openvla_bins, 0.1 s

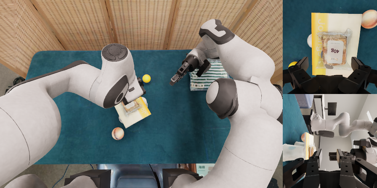R 159 -67 743, -70 67 -27, 0 -38 -93, 30. L -56 7 708, 4 36 93, -85 50 -16, 85. Camera 851, -1 -37 -93

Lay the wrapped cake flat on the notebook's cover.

128 128 128 128 128 128 91 128 128 128 128 128 128 255
